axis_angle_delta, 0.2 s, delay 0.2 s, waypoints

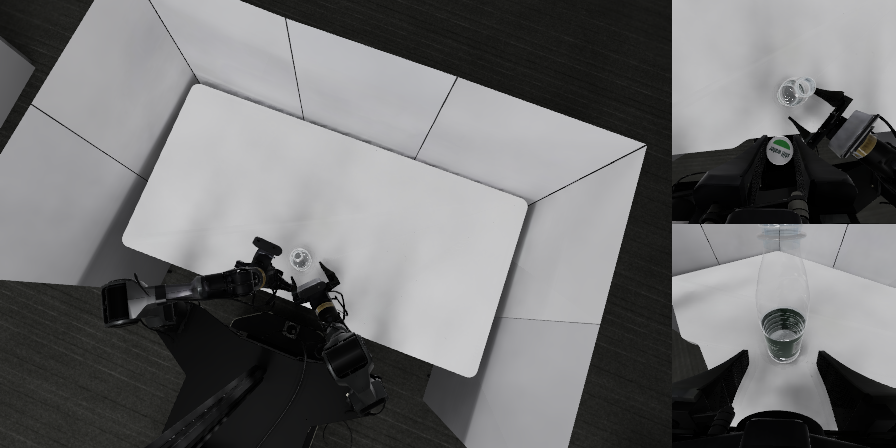R 247 -20 62, 56 66 -50, 76 -65 -1, 89. L 207 58 199, 22 -13 -97, -3 -99 13, 30. Camera 193 -133 1446, 16 7 -98, 37 -93 0

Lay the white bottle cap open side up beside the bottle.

right position: -2.4 -1.5 11.7; rotation: 0.96 0.27 -0.06 27.0; gripper: 7.0
left position: -4.6 -1.3 1.3; rotation: -0.68 0.70 0.24 35.4; gripper: 2.0
